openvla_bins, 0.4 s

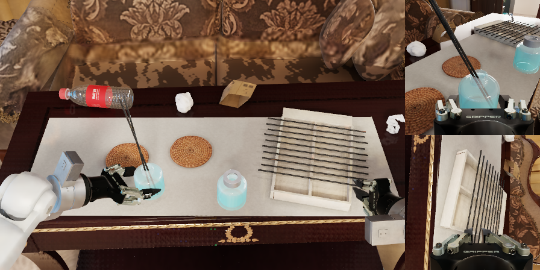R 332 109 991, -14 -19 97, -6 -98 -20, 15. L -123 108 1078, 72 -3 70, 58 58 -57, 68. Camera 886, -2 -69 -72

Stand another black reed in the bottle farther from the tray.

147 136 134 120 127 146 39 128 128 128 128 128 128 143
